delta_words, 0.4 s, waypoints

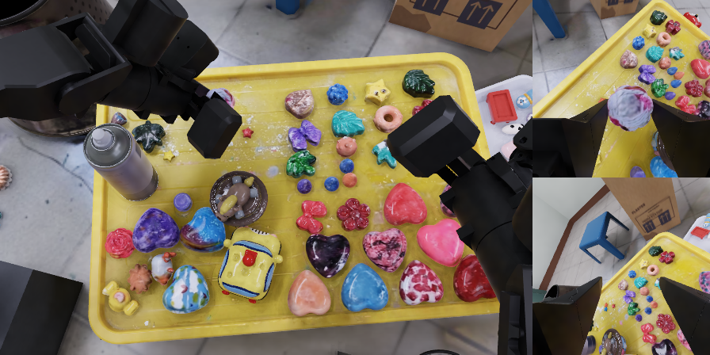R 182 428 185, -4 52 85, 72 60 -34, 63. L -67 566 292, 55 80 24, 64 -22 -74, 43. Camera 679, 0 95 32, 100 0 0

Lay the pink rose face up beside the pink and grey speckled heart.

R left 77 down 23 near 46 cw 2 tipleft 40 open 1 L right 40 up 54 near 65 cw 1 tipright 26 close 5
